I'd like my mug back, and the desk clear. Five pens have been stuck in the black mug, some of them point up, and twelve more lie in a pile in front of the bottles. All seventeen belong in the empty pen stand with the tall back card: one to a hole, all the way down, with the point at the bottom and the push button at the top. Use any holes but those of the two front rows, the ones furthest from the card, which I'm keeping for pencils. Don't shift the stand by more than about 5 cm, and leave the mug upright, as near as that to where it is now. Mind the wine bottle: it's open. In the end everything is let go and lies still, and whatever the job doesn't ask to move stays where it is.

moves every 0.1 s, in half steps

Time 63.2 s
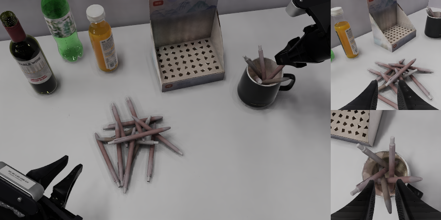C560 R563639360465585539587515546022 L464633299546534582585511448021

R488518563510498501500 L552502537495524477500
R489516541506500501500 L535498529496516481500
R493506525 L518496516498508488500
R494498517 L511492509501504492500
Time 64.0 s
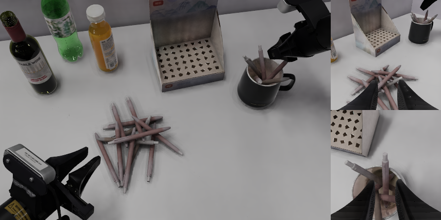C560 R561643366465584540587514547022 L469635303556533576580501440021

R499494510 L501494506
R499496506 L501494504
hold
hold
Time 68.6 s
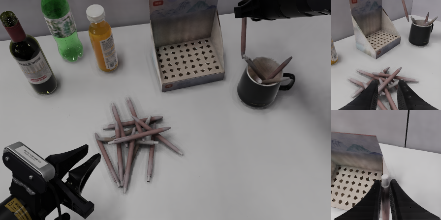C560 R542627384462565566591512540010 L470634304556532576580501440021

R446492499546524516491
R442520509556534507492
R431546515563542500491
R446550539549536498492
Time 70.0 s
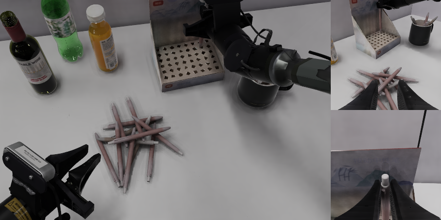C560 R525637393478534591598505522010 L470634304556532576580501440021

R506496503
R504498503
hold
hold
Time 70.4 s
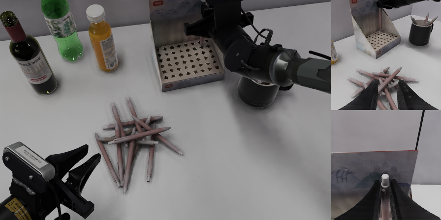C560 R526637394479534592598504521010 L470634304556532576580501440021

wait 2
R502504498
R506506499
R504510499
R502514498
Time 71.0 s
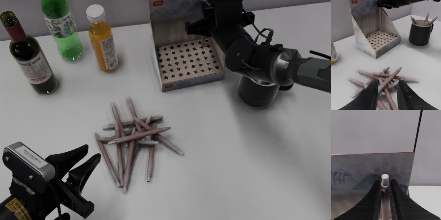C560 R527636394479533592598504521010 L470634304556532576580501440021

R501518496
R501520494
R501522494
R501520494
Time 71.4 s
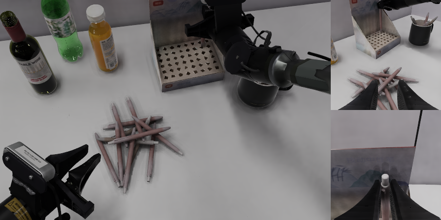C560 R527638394479533592598504521010 L470634304556532576580501440021

R501520496
R501520496
R501518494
R501514494
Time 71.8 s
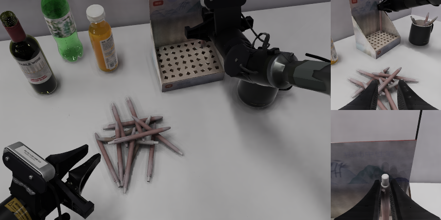C560 R527640394479533592598504520010 L470634304556532576580501440021

R501510494
R499510494
R499510494
R499510496
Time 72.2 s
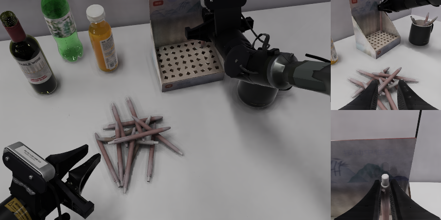C560 R527640394479533592598504520010 L470634304556532576580501440021

R499508496
R498504498
hold
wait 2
R500508498
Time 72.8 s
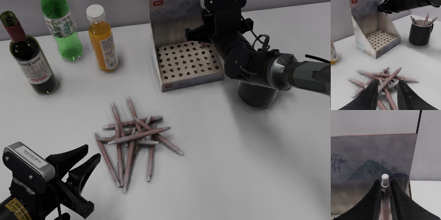C560 R527641394479533592598504521010 L470634304556532576580501440021

R500516498
R500522500
R500524500
R500524500
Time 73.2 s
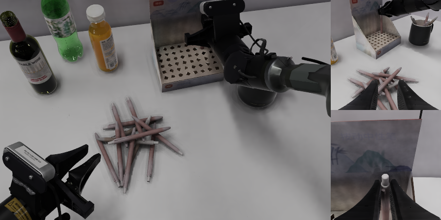C560 R527644393479534592598504521010 L470634304556532576580501440021

R500522500
R500514500502500500514
R500506500502500500508
R500500502502500500505
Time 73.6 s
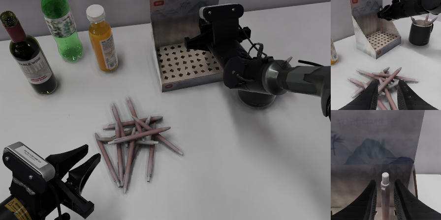C560 R527647393479534592598504521018 L470634304556532576580501440021

hold
hold
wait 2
R504496482
R509494465
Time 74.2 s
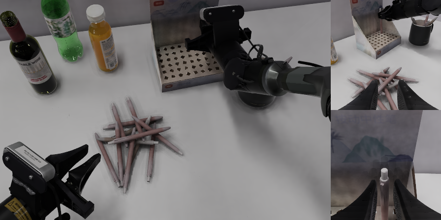C560 R528648392480534592598503521018 L470634304556532576580501440021

R532474427485488488500
R547446401475474477500
R570436384461456463500
R592446381454446452500
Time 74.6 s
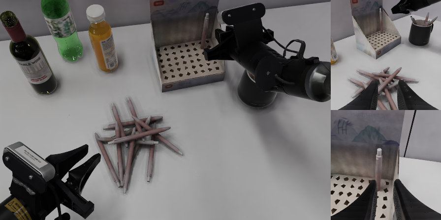C560 R536639378472549582594496534018 L470634304556532576580501440021

R593476387452448449500
R582502394454450454500
R562522413458458464500
R550530430465464473500
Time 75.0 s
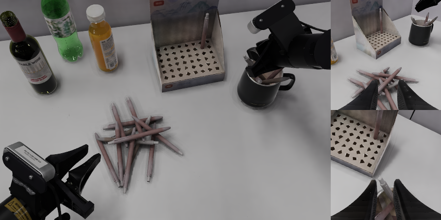C560 R550639362468574559580488558018 L470634304556532576580501440021

R525524461480478483500
R506516487491488493500
R496504499
R494502501
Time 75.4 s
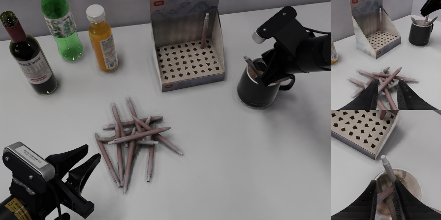C560 R552642359469579553576487564018 L470634304556532576580501440021

R496498501
R496496499
R496496499
R496496499
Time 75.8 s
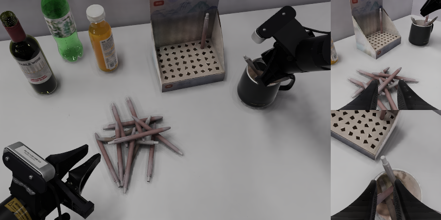C560 R552642360468579553575487565018 L470634304556532576580501440021

R496498499
hold
hold
hold
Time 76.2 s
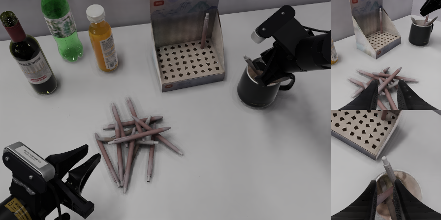C560 R552642359468579552575487565018 L470634304556532576580501440021

hold
hold
R499504506499486494500
R498508514495474489500
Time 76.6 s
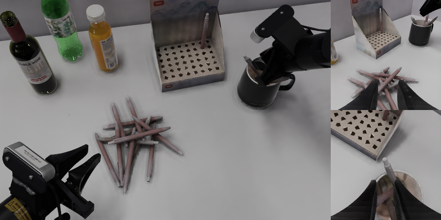C560 R552642360467580550572487568018 L470634304556532576580501440021

R497514522492456483500
R497520526490444481500
R493526521488436480500
R490530515488432484500
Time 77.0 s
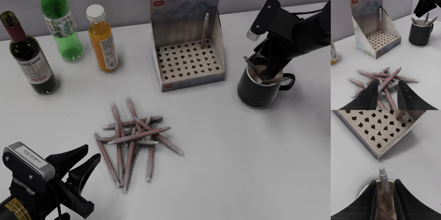C560 R550645365462585535546485587018 L470634304556532576580501440021

R487534508491452491500
R485536504495472495500
R488528502498490498500
R490520503
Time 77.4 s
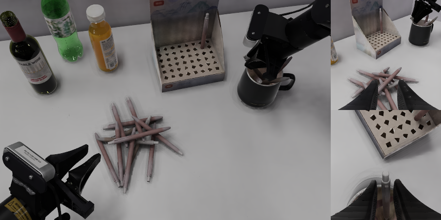C560 R549651366459588525531487594018 L470634304556532576580501440021

R494508503
R494502503
R496500503
R496500503
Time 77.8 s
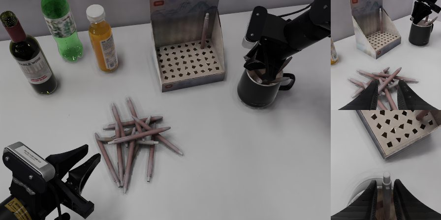C560 R549652366459588525531487594018 L470634304556532576580501440021

R496500503
R496500501502500500483
R498500502500500500483
R500500500500500500492
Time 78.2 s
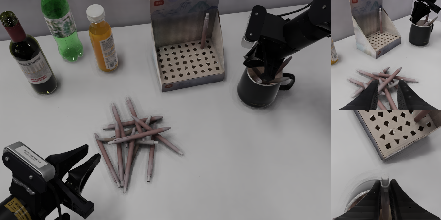C560 R548652367459588526531486594009 L470634304556532576580501440021

R500500500500500500492
R500500500500500500492
R488482500
R478462501
R459428503
R449404501498500502492
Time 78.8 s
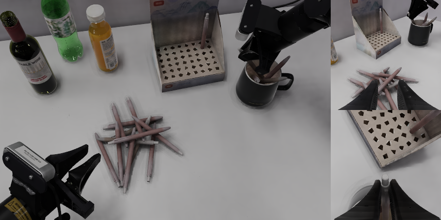C560 R543645368459587527531485594009 L470634304556532576580501440021

R444382499
R448374495
R471414494
R491460491
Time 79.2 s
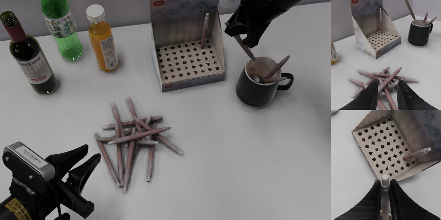C560 R534628369457586527530486594009 L470634304556532576580501440021

R505494493
R511502495
R510502497
R510500499
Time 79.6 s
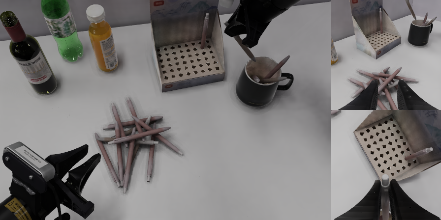C560 R534628368458587526530486594009 L470634304556532576580501440021

R506500499
R506500501
R504500501
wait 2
R495496507503520494492
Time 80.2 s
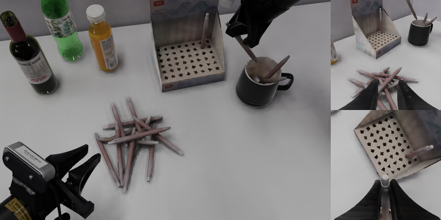C560 R535628368459588526531487594009 L470634304556532576580501440021

R486494512504540488492
R473488523510566487492
R460480529519584490492
R457478537530594500492
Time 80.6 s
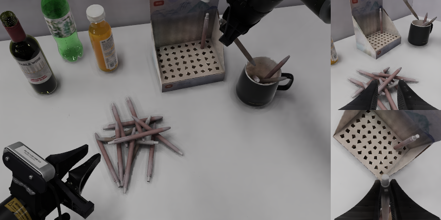C560 R532627370480589540562480576009 L470634304556532576580501440021

R456478541537596509492
R460488545546590520492
R462496547551586527492
R467508550556578538492
